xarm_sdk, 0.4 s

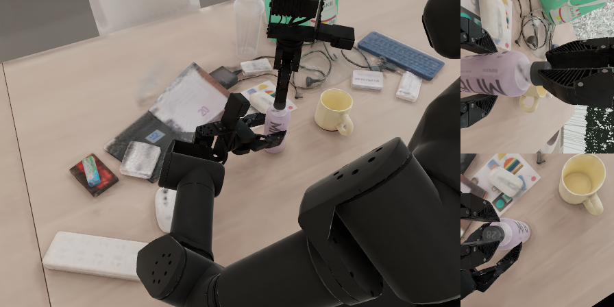R 391 -51 184, 0 1 -100, -65 76 1, 29. L 391 -49 85, -8 -94 -34, -100 9 0, 60. Camera 1 441 786, 46 -39 -80, -64 -76 0
right.set_servo_cartesian([391.1, -50.8, 184.3, 179.7, 0.2, -139.8])
right.set_gripper_position(229)
left.set_servo_cartesian([390.5, -48.6, 85.1, -179.9, -70.4, -95.2])
left.set_gripper_position(470)

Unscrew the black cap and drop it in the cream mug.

right.set_servo_cartesian([390.5, -54.5, 200.3, 179.6, 0.0, -140.9])
right.set_gripper_position(0)
left.set_servo_cartesian([389.8, -47.9, 84.2, -180.4, -70.3, -94.9])
left.set_gripper_position(157)
